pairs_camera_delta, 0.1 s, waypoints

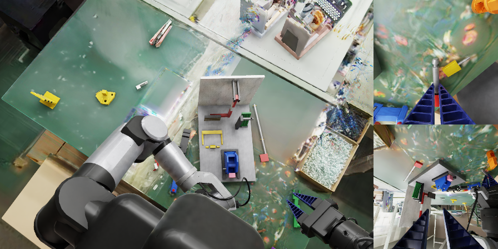R 317 223 895, -43 -33 84, -72 68 -10, 27. L 39 305 1068, -6 29 95, 12 95 -28, 9. Camera 1130, 0 -28 -96

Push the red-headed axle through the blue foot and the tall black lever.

R: position x=-5 y=+2 z=-1 rotation rx=-4.7 ry=-6.5 rz=+4.4 grip=+2 | L: position x=+3 y=-5 z=-27 rotation rx=+0.0 ry=+1.0 rz=-0.3 grip=-9
